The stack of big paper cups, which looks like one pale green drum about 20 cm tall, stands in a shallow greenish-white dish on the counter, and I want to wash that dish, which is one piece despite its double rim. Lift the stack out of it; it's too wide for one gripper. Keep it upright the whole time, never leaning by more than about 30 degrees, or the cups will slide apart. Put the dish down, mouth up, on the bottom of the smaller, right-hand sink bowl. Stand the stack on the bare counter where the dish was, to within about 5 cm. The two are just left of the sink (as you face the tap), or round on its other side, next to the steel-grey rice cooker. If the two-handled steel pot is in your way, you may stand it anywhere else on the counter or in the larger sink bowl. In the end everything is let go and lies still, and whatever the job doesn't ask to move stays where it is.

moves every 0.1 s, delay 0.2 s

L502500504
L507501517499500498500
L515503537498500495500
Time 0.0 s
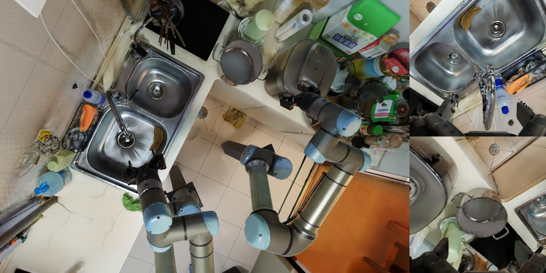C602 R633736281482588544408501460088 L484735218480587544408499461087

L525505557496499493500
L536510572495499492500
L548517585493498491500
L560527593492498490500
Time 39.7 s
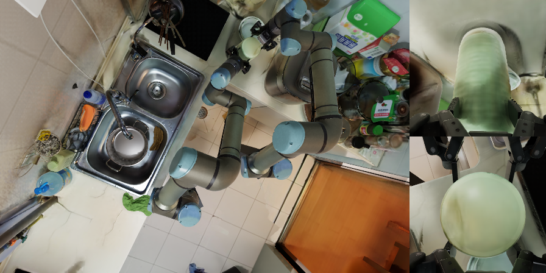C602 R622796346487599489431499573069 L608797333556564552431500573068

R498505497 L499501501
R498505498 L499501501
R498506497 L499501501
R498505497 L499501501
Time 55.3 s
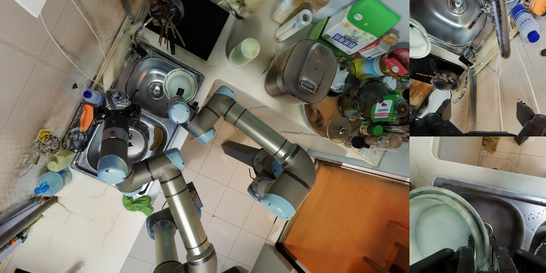C602 R523792274505598521474522406021 L467729270496572569400501492087

R497507502500499500490
R489524508500496500490
R478550516501491500490
R471575521501487500490
R468594523501484499490
R469607521500482499490
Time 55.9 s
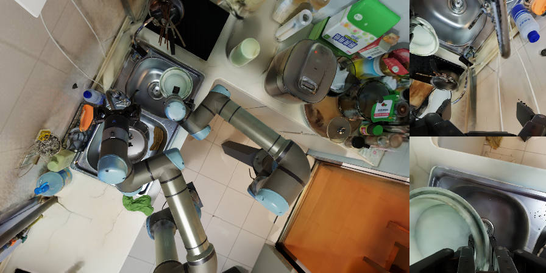C602 R518803278503597522480522405021 L467729270496572569400501492087

R474614517501481499490
R481613511501481500490
R490607505502482499490
R495593500502484499490
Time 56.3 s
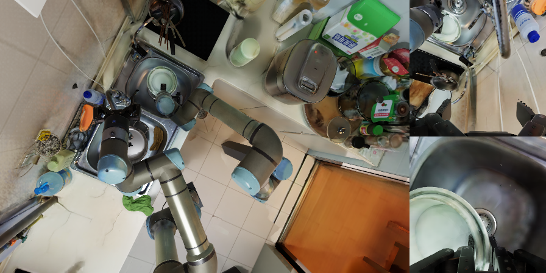C602 R507841285498597524502524403021 L467729270496572569400501492087

R499573498502488499490
R501547496501492500490
R501521497500496500490
R501507498
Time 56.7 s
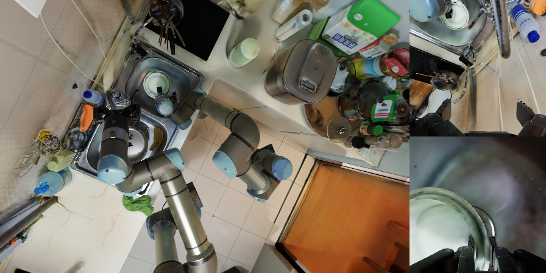C602 R505872286494596526520526406021 L467729270496572569400501492087

hold
hold
hold
R500504500
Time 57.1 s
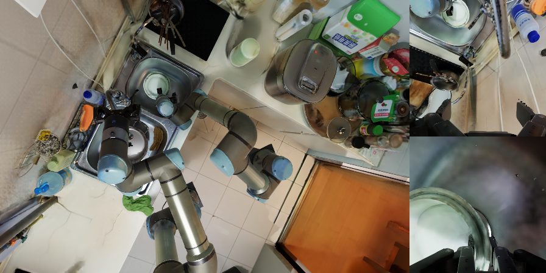C602 R505875285494597525523526406021 L467729270496572569400501492087

R500505500
R500506500
R500505500
R500506501
R500505501
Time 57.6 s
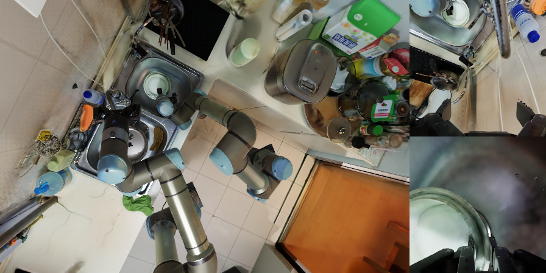C602 R505877285494597525523526406021 L467729270496572569400501492087

R500504500
R500503500
R500503500
R500504500
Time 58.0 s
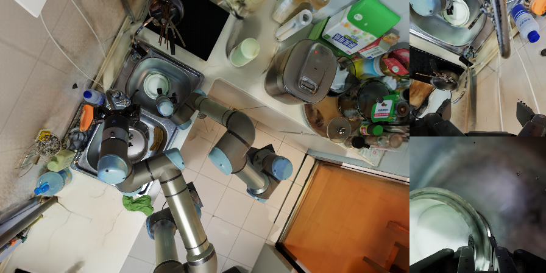C602 R505878285494597525523526406021 L467729270496572569400501492087

R499503500
R499503500
R500503500
R500504499
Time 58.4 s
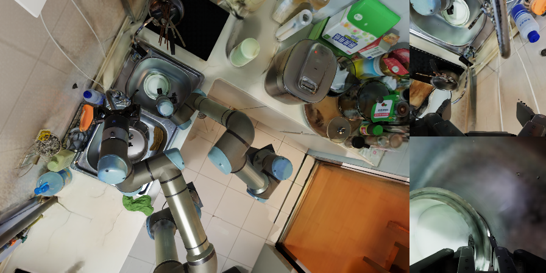C602 R505879285494597525523526406021 L467729270496572569400501492087

R500504499
R500504499
R500503500
R500503500
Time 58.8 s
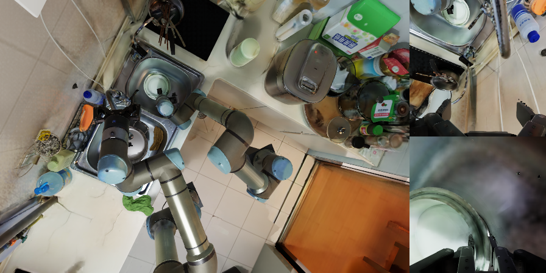C602 R505880285494597525523526406021 L467729270496572569400501492087

R500503500
R499502500
hold
hold
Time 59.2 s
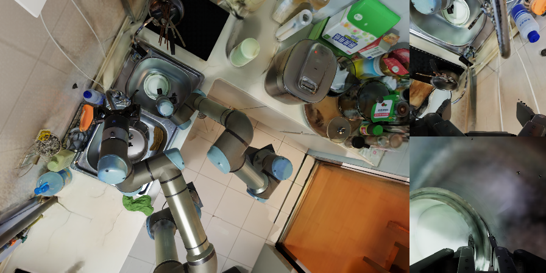C602 R505881285494597525523526406021 L467729270496572569400501492087

hold
hold
R500500499500500500526
R500500499500500500526
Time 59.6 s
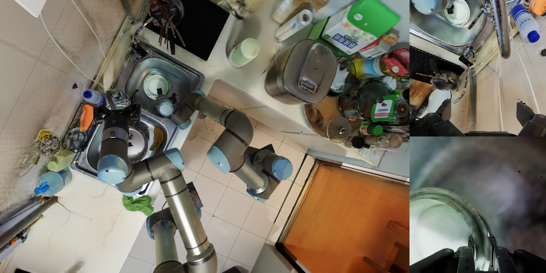C602 R505881285494597525523526406021 L467729270496572569400501492087

R500500499500500500526
R500500499500500500516
R501495498
R501490497
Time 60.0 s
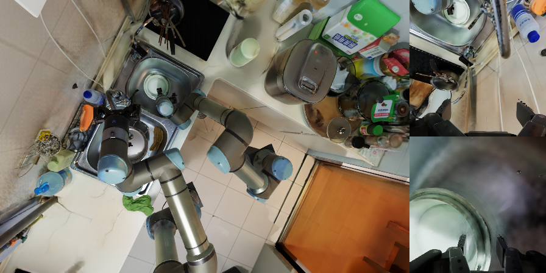C602 R505881285494597525523526406045 L467729270496572569400501492087

R501485496
R500485496
R501485496
R501485497
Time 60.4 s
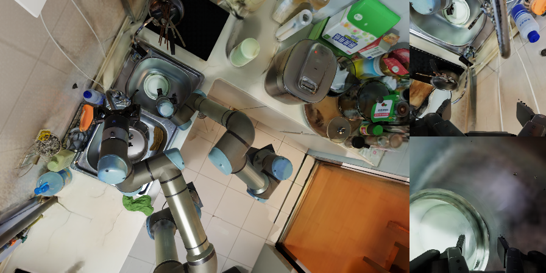C602 R505878284494597525523526406047 L467729270496572569400501492087

R501490498
R500495499
hold
hold
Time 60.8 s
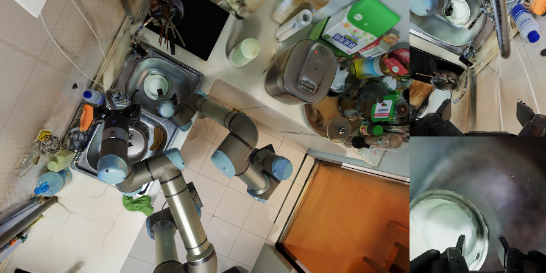C602 R506874283494597525523526406047 L467729270496572569400501492087

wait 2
R500486501
R501449502
R505402501
R514368497
R524362490
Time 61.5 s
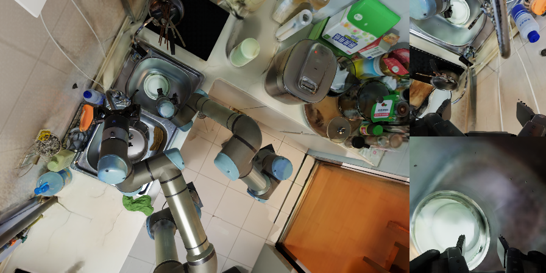C602 R506863283494597525523526406046 L467729270496572569400501492087

R528380484
R523419486
R512464493
R504492499
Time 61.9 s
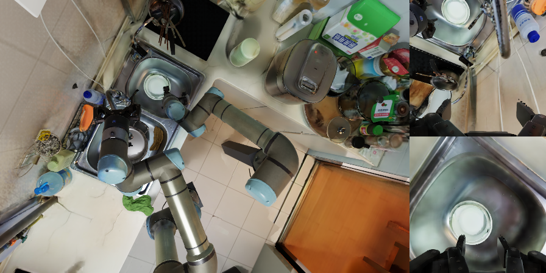C602 R514817279494596526523526406046 L467729270496572569400501492087

hold
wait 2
R508492510500503501500
R530469532501508503500
R562437559502516506500
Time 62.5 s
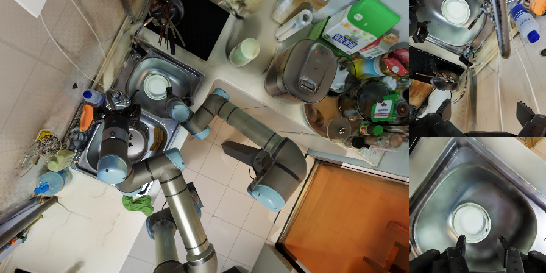C602 R516811278494596526522526406046 L467729270496572569400501492087

R593411575503523508500
R568437550502516506500
R580434544504518506500
R595427538505520506500
